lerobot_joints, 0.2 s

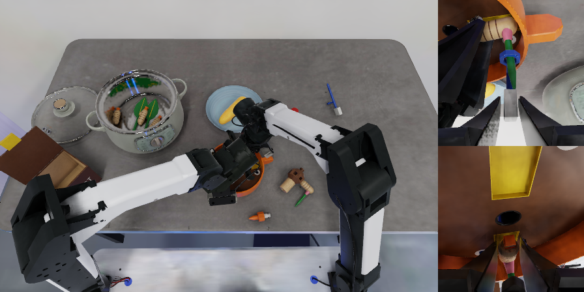R joints 31 119 87 -54 -37 109, 290 -12 48, -30 53 -79, -95 -26 19, 20. L joints -58 103 77 -41 -37 125, 305 17 118, 64 5 -76, -8 100 0, 18. Camera -3 3 739, 47 0 -88, -2 -100 0
{"right_j1.pos": 31.0, "right_j2.pos": 119.4, "right_j3.pos": 87.0, "right_j4.pos": -54.1, "right_j5.pos": -37.4, "right_j6.pos": 108.9, "right_grip.pos": 22, "left_j1.pos": -57.9, "left_j2.pos": 102.9, "left_j3.pos": 76.6, "left_j4.pos": -40.7, "left_j5.pos": -37.1, "left_j6.pos": 124.9, "left_grip.pos": 20}

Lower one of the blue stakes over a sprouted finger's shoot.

{"right_j1.pos": 31.1, "right_j2.pos": 119.8, "right_j3.pos": 87.6, "right_j4.pos": -54.7, "right_j5.pos": -37.4, "right_j6.pos": 108.5, "right_grip.pos": 34, "left_j1.pos": -58.0, "left_j2.pos": 102.9, "left_j3.pos": 76.7, "left_j4.pos": -41.0, "left_j5.pos": -37.1, "left_j6.pos": 124.6, "left_grip.pos": 50}
